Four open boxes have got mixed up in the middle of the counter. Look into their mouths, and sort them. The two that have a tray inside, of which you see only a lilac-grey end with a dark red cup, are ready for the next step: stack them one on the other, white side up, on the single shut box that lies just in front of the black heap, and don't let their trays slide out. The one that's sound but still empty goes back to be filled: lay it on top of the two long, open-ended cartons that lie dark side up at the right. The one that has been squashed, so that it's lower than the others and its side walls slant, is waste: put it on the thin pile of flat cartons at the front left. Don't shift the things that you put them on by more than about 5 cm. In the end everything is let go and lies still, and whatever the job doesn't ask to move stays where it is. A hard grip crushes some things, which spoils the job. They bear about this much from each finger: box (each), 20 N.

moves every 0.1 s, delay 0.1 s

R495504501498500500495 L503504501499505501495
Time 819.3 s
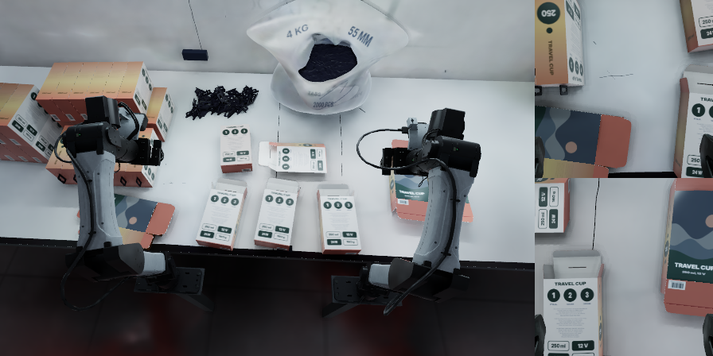C560 R588672358501588547600501497098 L412673367502589545600501493098

R491509502496500500495 L506509503499510502495
R483517504493500500492 L510514505498517503492
R478523506491501500492 L513516507498522503492
R474527508489502499492 L517517508498526503492
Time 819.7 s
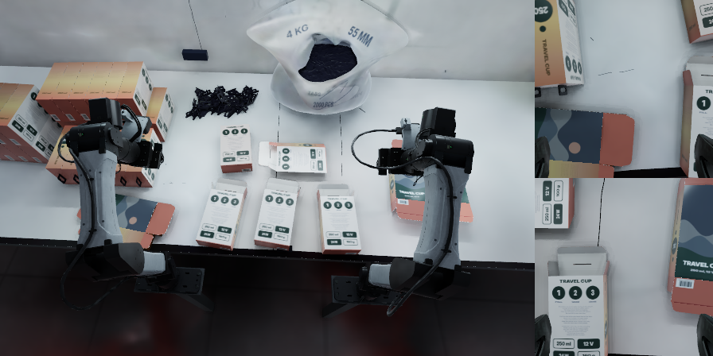C560 R584675359499590543600502498089 L412677367503591542599503485090

R473528509488503499492 L519518509498528503492
R483520506492504498492 L515511507499521501492
R483520506492504498492 L515511507500522501492
R480522507491503498492 L517513507500523501492
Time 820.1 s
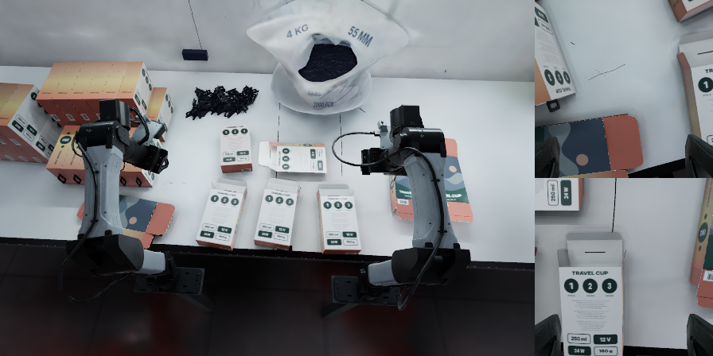C560 R575683361499595532600502498077 L416682368509592537593505463078

R483518506493502499492 L515510506500519501492
R481521506492503499492 L516512507500521501492
R477522506491503498492 L517513508501523501492
R481518506493502499492 L515511506500519500492
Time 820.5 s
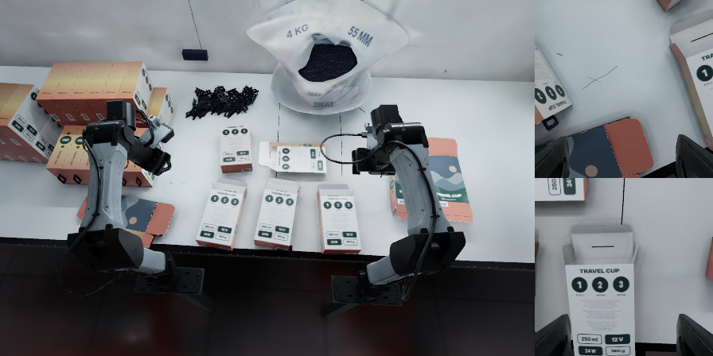C560 R569690363499597523600502497064 L419687370513593533584507447066

R481520507492502499492 L516513506500520499492
R478520507492502499492 L517515507501523499492
R480515506494501499492 L515512506501519499494
R478516508493501499492 L516512505501520499500
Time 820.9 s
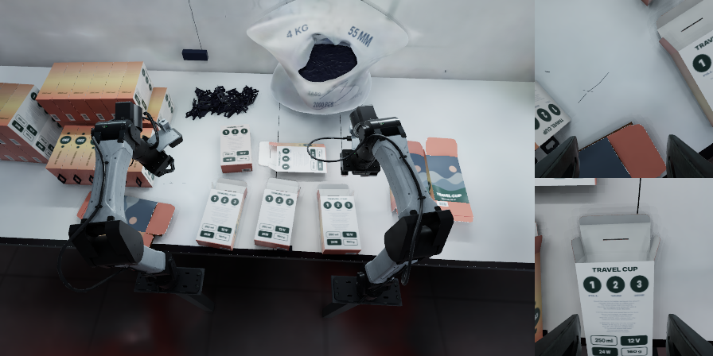C560 R562698365499599511600501496052 L421692371518594528573507432055

R475515509493501499492 L517512506501521499500
R479511509495501500492 L515510505501517498500
R477514509494501500492 L513509505501515498500
R473514510494502501492 L512507505502514498500
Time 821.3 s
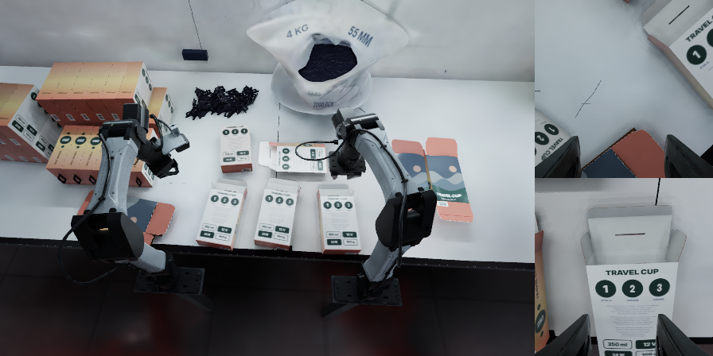C560 R556705367501600501600499495040 L424696372521595524560506421054

R476510509495501501494 L512505504502511497500
R474514508493501501500 L514509505501514497500
R470515510493501502500 L516512506501517497500
R473512509495500503500 L514510505501514497500
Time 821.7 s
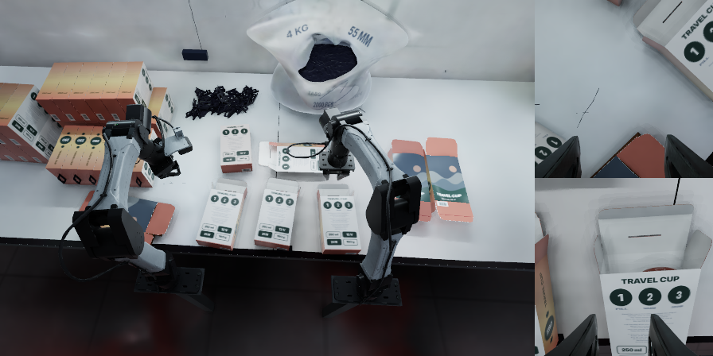C560 R549711370503600493600497494033 L426699373524595522551507414054

R474514506494500503500 L516513505501518497500
R473512507493501503500 L518516506502522497500
R472512508494501502500 L521522507502526497500
R474513507494500502500 L522524507502528496500
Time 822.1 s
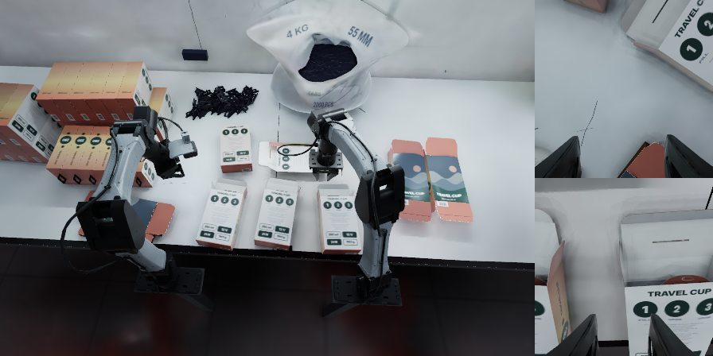C560 R543717372502599484600497494033 L429704374527595517536506407054

R482506504497500502500 L522523507502529495500
R488500504 L522523507503529495500
R491496503 L522524507504529494500
R492496503 L522523506504528494500
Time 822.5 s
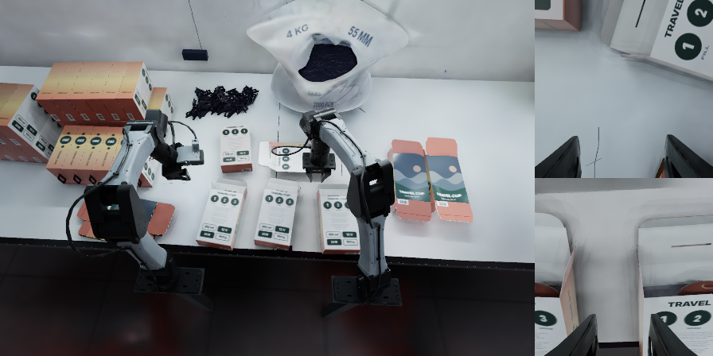C560 R539721373502598480600497494033 L433713376532594509510505401054

R492497502 L518515504503521494500
R493497502 L517513503503519495500
R494498501 L516511504503517495500
R496499501 L516512503502516495500
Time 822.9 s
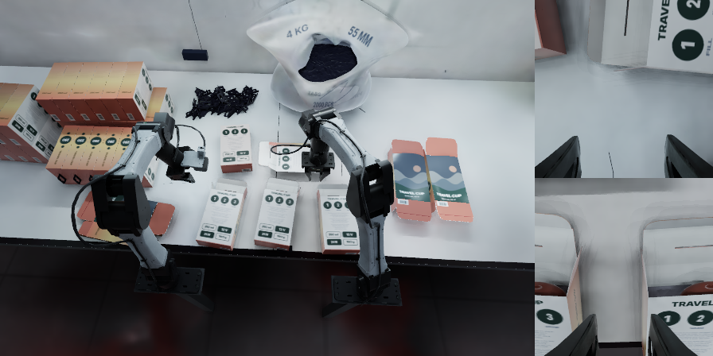C560 R538720374501598480600498494033 L436719377536593503490507401054

R498500500 L515511503502514495500
L513506503502511495500
L512505502502509495500
L512505503501509495500
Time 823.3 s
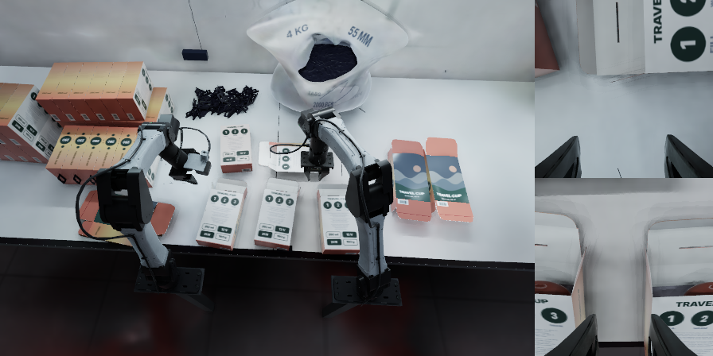C560 R537720374500598480600499494033 L438723378537593499478508403054

L512506503501509495500
L513506504501510495500
L512503504502508495500
L511500505503506496500
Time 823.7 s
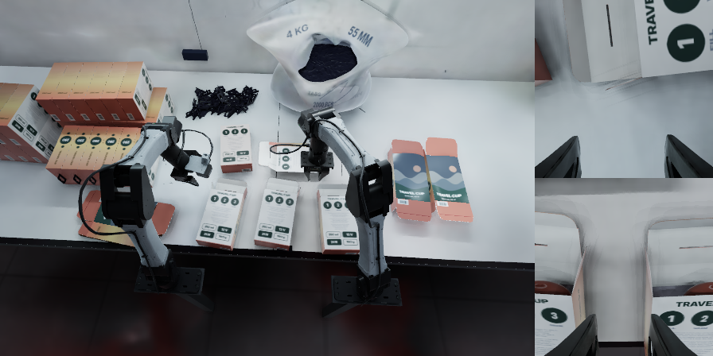C560 R537720374500598480600499494033 L439726377538592495471507405054

L510497505503504496500
L509497505502503496500
L508497504502502496500
L508496504502502496500
